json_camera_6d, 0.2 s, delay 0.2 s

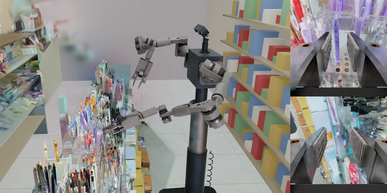R -63 -79 1979, -38 85 36, -92 -39 -3, 33. L -212 183 1470, -92 38 3, -11 -34 93, 22. Camera 912, 0 -94 -34
{"right": {"position": [-0.063, -0.079, 1.979], "rotation": [-0.111, 0.343, -0.933, -0.919, -0.392, -0.035], "gripper": 0.033}, "left": {"position": [-0.212, 0.183, 1.470], "rotation": [-0.369, -0.857, -0.360, -0.112, -0.343, 0.933], "gripper": 0.022}}

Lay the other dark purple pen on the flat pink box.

{"right": {"position": [-0.063, -0.077, 1.977], "rotation": [-0.111, 0.342, -0.933, -0.920, -0.391, -0.034], "gripper": 0.034}, "left": {"position": [-0.229, 0.184, 1.468], "rotation": [-0.374, -0.854, -0.361, -0.112, -0.345, 0.932], "gripper": 0.023}}
